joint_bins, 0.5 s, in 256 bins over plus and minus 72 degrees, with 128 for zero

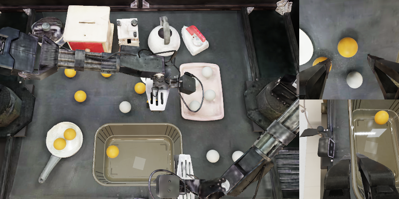R joints 46 13 16 -55 44 80, -261 -43 125, 6 71 -70, 100 -1 8, 7. L joints 1 37 -22 1 77 1, 11 -45 74, 0 0 -100, -100 2 0, 56. Camera -294 -12 867, 35 -2 -93, -3 -100 1

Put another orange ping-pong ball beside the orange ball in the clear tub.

128 128 128 128 128 128 0 128 134 135 128 115 128 197
